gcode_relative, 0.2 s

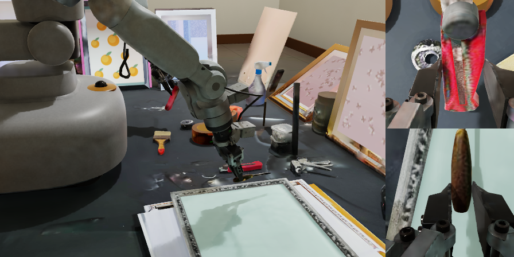R 455 -394 107, 35 10 -93, 26 -97 0, 15. L 379 231 161, 40 -43 -81, -74 -68 0, 30. Camera 158 -1218 600, 19 91 -38, 98 -20 0

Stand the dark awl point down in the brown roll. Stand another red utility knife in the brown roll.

T1 G91 G1 X0.0 Y0.3 Z0.0 A0.0 B0.0 C0.0 S0.0
T2 G91 G1 X18.0 Y-23.4 Z0.8 A-4.0 B-4.0 C-0.2 S0.0
